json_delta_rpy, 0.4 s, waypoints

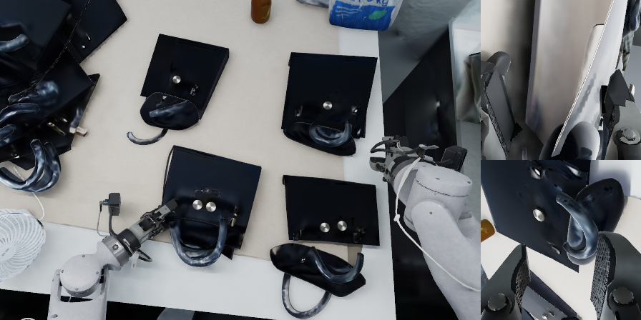R 531 -280 174, 63 2 -77, -77 -3 -63, 42. L 347 202 41, 74 -56 -38, 27 -27 92, 57. Camera 240 8 909, 29 4 -96, 14 -99 0

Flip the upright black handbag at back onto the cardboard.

{"right": {"position": {"x": -0.1, "y": 0.1, "z": -0.2}, "rotation": {"roll": 0.0, "pitch": 0.1, "yaw": -0.7}}, "left": {"position": {"x": -15.8, "y": 8.6, "z": 5.6}, "rotation": {"roll": -1.0, "pitch": 0.3, "yaw": 0.1}, "grip": 0.62}}
